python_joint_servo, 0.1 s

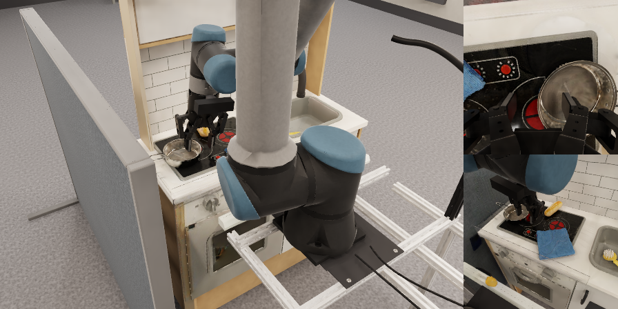R joints -194 -88 141 -142 -83 -187, 376 76 104, 1 13 -99, 13 98 13, 53. Camera -386 464 692, 68 -44 -59, -54 -84 0
arm.servo_j([-3.388, -1.527, 2.462, -2.486, -1.442, -3.259])
arm.gripper.move(0.053)

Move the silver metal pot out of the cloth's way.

arm.gripper.move(0.049)
